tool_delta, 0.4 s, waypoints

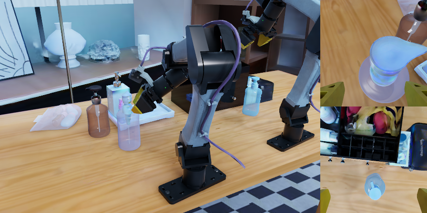R 384 199 1086, -24 87 42, 85 -2 53, 93. L -79 339 772, -81 59 -3, -2 2 100, 62. Camera 503, 0 41 91, 100 0 0

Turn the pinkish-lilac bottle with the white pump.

R500500500 L505514526495501498501
